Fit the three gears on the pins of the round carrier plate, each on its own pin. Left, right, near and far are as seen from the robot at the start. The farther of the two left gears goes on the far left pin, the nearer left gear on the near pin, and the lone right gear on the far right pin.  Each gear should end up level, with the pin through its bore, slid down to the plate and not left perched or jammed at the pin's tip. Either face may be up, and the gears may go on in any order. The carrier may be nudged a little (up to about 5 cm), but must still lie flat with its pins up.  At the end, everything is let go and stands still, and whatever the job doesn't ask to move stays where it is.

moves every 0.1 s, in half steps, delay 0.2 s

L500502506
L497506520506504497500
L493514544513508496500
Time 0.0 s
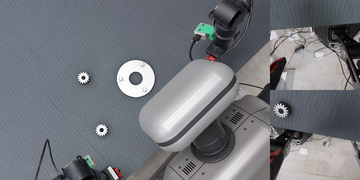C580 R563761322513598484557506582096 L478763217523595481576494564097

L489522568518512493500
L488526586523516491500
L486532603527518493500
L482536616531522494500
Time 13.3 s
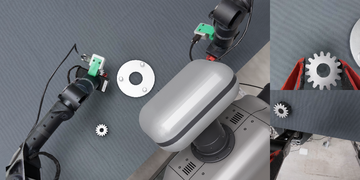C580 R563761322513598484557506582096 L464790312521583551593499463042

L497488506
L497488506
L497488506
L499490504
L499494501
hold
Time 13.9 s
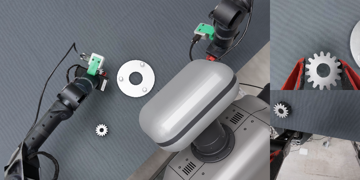C580 R563761322513598484557506582096 L463788313521583552593500463042

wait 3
L513500498
L547504492497500500490
L579508485496498501490
L606506483499498499490
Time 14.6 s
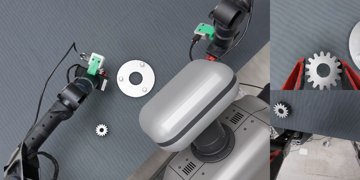C580 R563761322513598484557506582096 L464787313519583552593500464042

L610502485503498497490
L580500489
L542502494
L514504497
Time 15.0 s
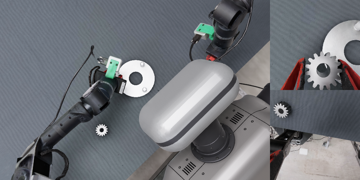C580 R563761322513598484557506582096 L479787310517583553595501468042

L504504499
L504506499
L504504499
L504504499
L504504499
L504502499
hold
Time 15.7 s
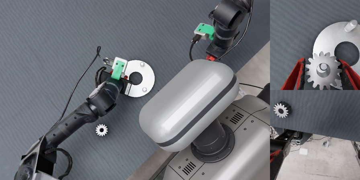C580 R563761322513598484557506582096 L482787310518583553595501468042

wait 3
L500502500
L501504499
L501506499
L501506499
L500506500
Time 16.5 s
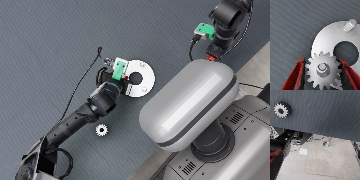C580 R563761322513598484557506582096 L483788309518583553595501468042

L499506499
L499508499
L499508501
L497508500
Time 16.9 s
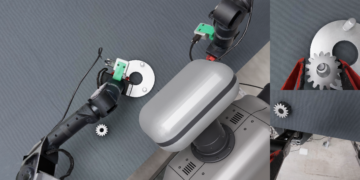C580 R563761322513598484557506582096 L483789309518583553595500468042

L499506501
L499506501
L499504501
hold
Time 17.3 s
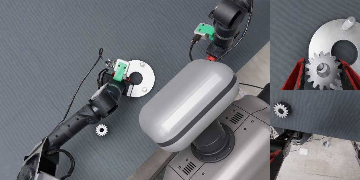C580 R563761322513598484557506582096 L484790309518583553595500468042

hold
L496502501
hold
hold
hold
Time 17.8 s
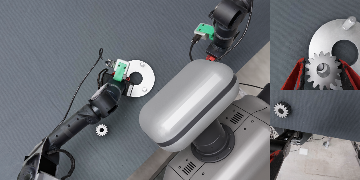C580 R563761322513598484557506582096 L484790309518583553595500467042

hold
L497500500
L496500501
L494502500
L497504500
L499504499
L499506499
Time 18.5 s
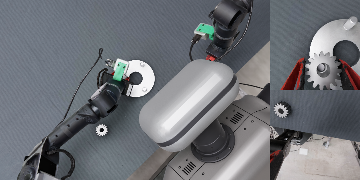C580 R563761322513598484557506582096 L484790309518583553595500467042

L499506499
L500506500
L500504500
hold
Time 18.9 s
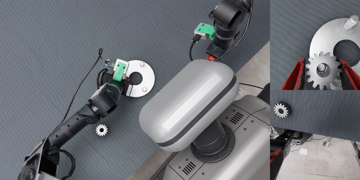C580 R563761322513598484557506582096 L483791309518583553595500467042

hold
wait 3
L500506500
L500510500
L499512499
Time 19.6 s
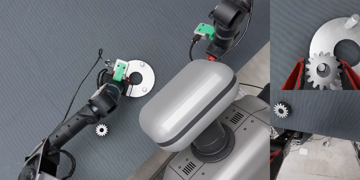C580 R563761322513598484557506582096 L483792309518583553595500467042

L500510497
L500510500
L500508500
L500506500
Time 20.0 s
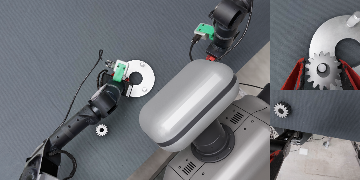C580 R563761322513598484557506582096 L483793309518583553595500467042

L500506500
L500506500
L500508500
L500506500
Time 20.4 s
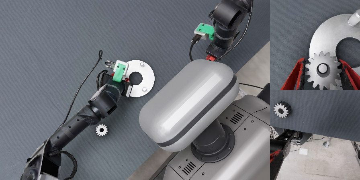C580 R563761322513598484557506582096 L483795309518583553595500467042

L501506499
L500506500
L500506500
L500506500
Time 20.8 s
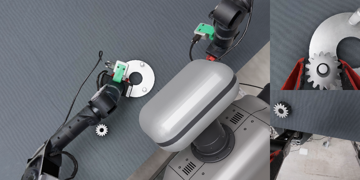C580 R563761322513598484557506582096 L483796309518583553595500468042

L500506500
L500506500
L500506500
L500506500
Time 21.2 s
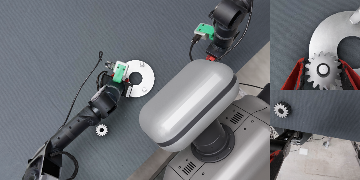C580 R563761322513598484557506582096 L483797309518583553595500468042

L500504500
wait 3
L500502500500498500522
L500502500500498500522
L500502500500500500519
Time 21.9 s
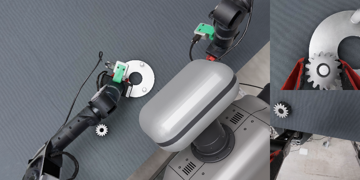C580 R563761322513598484557506582096 L483797309518583553595500467042

L503502497
hold
hold
hold
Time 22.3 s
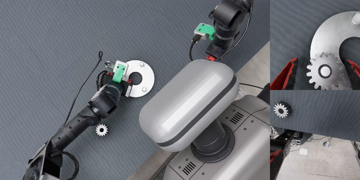C580 R563761322513598484557506582096 L483797310518582554595501467062

L501488499
L501476499
L499468501
L496462504
L493462504
L494462506
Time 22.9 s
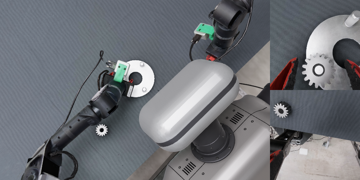C580 R563761322513598484557506582096 L484794309519582553594499467062

L493474504
L494486503
L494494500
L494494500
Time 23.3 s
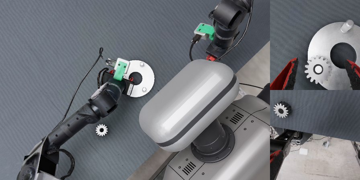C580 R563761322513598484557506582096 L484789310519582554594500467062

L494494500
L496496501
L496496501
hold
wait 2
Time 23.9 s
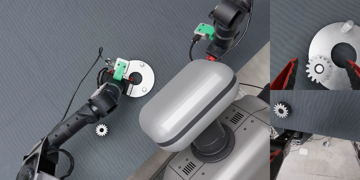C580 R563761322513598484557506582096 L484788310519582554594500467062

hold
L494502489
L475508456
L451516413
L433522371499496499500
L429522341496494499500
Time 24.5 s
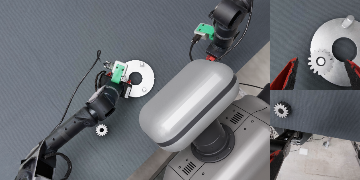C580 R563761322513598484557506582096 L482788305519582554594501466062

L436514331494494500500
L449506341496496501500
L463498366
L476500410496496501500
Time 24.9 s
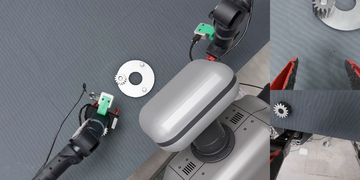C580 R563761322513598484557506582096 L472789279519582554594500466062

L488502455
L498504484
L501504496
L504504499
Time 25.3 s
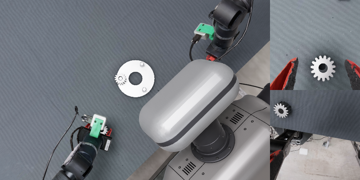C580 R563761322513598484557506582096 L467788264517583553595500469062

L504504499
L504504499
hold
hold
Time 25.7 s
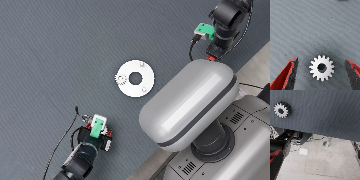C580 R563761322513598484557506582096 L468789264518583553595500468062

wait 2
L500508500500502500500
L499514499500506500500
L499522496499506499500
L497524494499504499500
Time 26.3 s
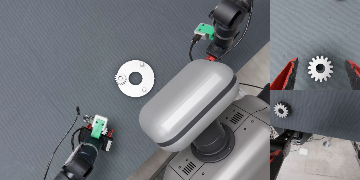C580 R563761322513598484557506582096 L468789264519582554594501466062

L499528496
L499530496
L500532497
L501530499
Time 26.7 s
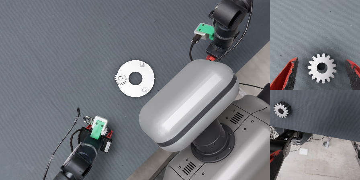C580 R563761322513598484557506582096 L468794263520582553593500464062

L503524500
L503516500
L501508501500500500460
L500504500500500500460
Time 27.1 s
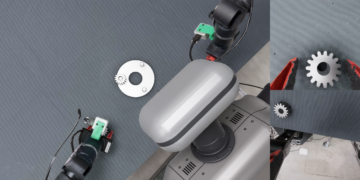C580 R563761322513598484557506582096 L468798263520583553593500464062

L499502501500500500460
L499502501500500500460
L499502501500500500460
L500502500499500499460
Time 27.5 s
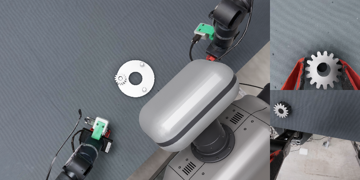C580 R563761322513598484557506582096 L468799263520582553593500463042

L500490500
L499480501
L499470501
L499462504
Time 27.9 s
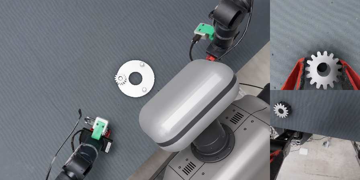C580 R563761322513598484557506582096 L468799263521583552593499463042

L499460507
L497460506
L497460506
L497460506
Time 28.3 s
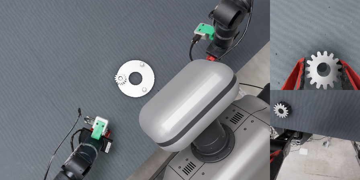C580 R563761322513598484557506582096 L468794263521583551593499463042

L497460506
L497460506
L497460506
L497460506
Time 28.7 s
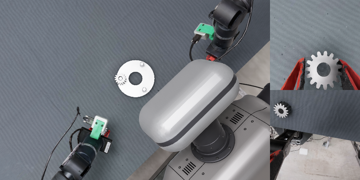C580 R563761322513598484557506582096 L468789263521583551593499463042

L497460506
L499458504
L499470504
L499482504
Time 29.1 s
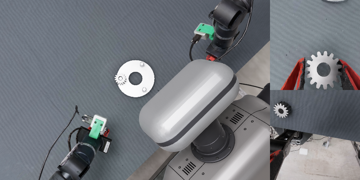C580 R563761322513598484557506582096 L468783263521583551593499463042

L497490503
L500490503
L500490503
L500490503
L500492503
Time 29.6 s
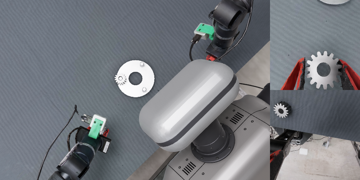C580 R563761322513598484557506582096 L468781263521583552593499463042

L500496503
hold
hold
hold
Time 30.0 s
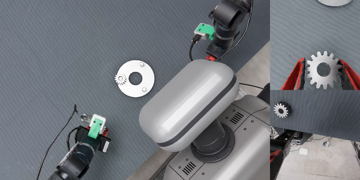C580 R563761322513598484557506582096 L468780263521583552593500463042

L506502506
L516510521499500501490
L529524542
L553532569497504500490
L575538584
L596532599
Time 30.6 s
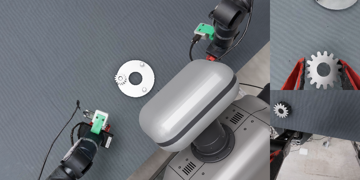C580 R563761322513598484557506582096 L470782268519584551594501465042

L613524602501502499490
L623514600
L627504593504502496490
L617494581506500494490
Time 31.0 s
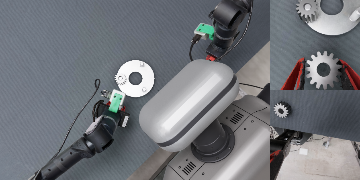C580 R563761322513598484557506582096 L483788285516585550594502467042

L597492561504500496490
L566494539
L536498518
L511502506
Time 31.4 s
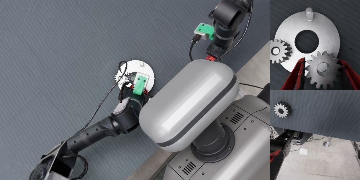C580 R563761322513598484557506582096 L501787298518583553595500468042

L501506501
L501506501
L501504501
L501504501
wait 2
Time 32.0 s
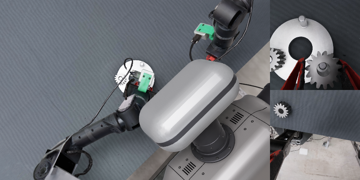C580 R563761322513598484557506582096 L504787300518583553594500467042

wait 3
L500502500
L501504499
L501506499
L501506499
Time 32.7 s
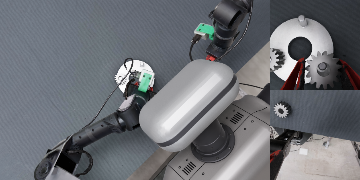C580 R563761322513598484557506582096 L504787300518583553595500467042

L500506500
L500506500
L500506500
L501506499
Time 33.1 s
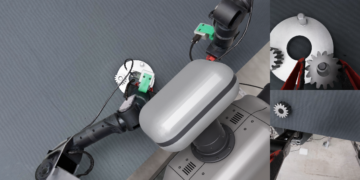C580 R563761322513598484557506582096 L504789300518583553595500468042

L501504499
L501504499
L500506500
L500504500
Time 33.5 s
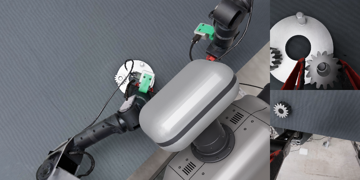C580 R563761322513598484557506582096 L504789300518583553595500468042

hold
hold
hold
hold
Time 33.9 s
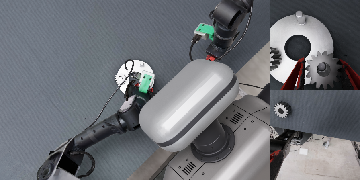C580 R563761322513598484557506582096 L504790300518583553595500468042

L499502499
hold
L499504499
L500504500
L500504500
L500504500
L500506500
L500506500
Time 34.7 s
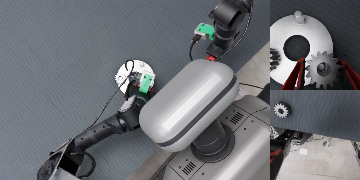C580 R563761322513598484557506582096 L505791300518583553595500467042

L499508499
L499510499
L499510499
L500510500
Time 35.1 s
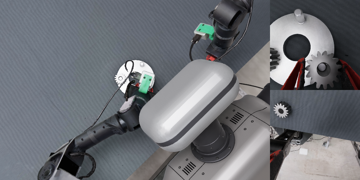C580 R563761322513598484557506582096 L504792300518583553595500467042

L500510500
L499510499
L500508497
L500508497
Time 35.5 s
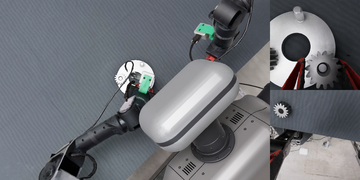C580 R563761322513598484557506582096 L504793300518583553595500467042

L500506500
L500506500
L500504500
L500506500
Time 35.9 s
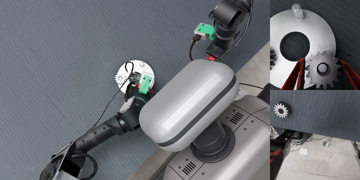C580 R563761322513598484557506582096 L504795300518583553595500467042

L500506500
L500506500
L500506500
L500506500
